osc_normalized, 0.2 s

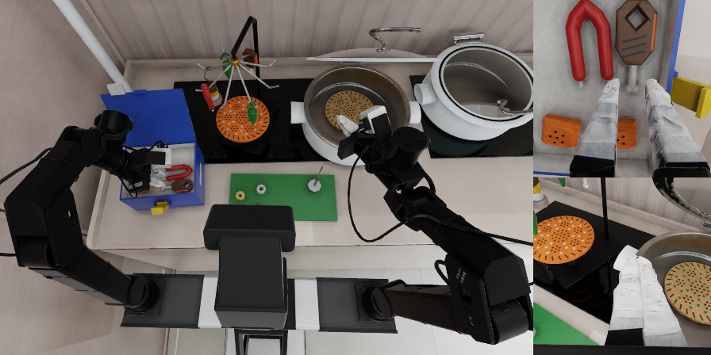R 378 -184 290, 85 48 -21, 49 -87 1, 0. L 276 267 151, 8 -35 -93, -99 -15 -3, 22. Camera 9 -31 844, 37 2 -93, 3 -100 -1

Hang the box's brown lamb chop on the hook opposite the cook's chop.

[0.000, 0.000, 0.000, 0.000, 0.000, 0.000, 1.00, -0.015, 0.024, -0.024, 0.042, 0.026, -0.036, 0.60]
